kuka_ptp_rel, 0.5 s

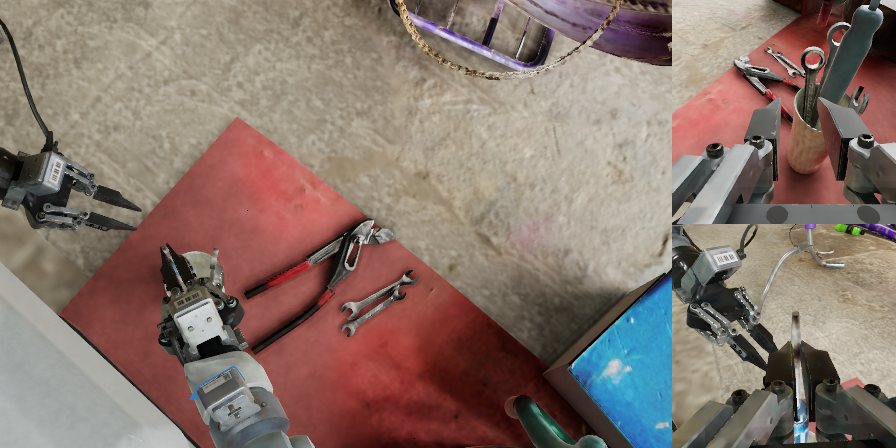R joints -66 32 -35 126 17 1 0, 194 69 319, 33 88 -34, 94 -35 0, 6. L joints 103 -19 -1 -106 -35 -27 15, 198 160 218, 42 -79 -44, -83 -53 15, 24. Camera 162 -209 1362, 17 15 -97, 66 -75 0

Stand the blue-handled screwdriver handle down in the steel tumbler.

R: PTP_REL {A1 -0.31, A2 4.39, A3 -1.67, A4 -6.46, A5 -3.01, A6 1.02, A7 0.56}
R: GRIP(2.0)
L: GRIP(23.5)
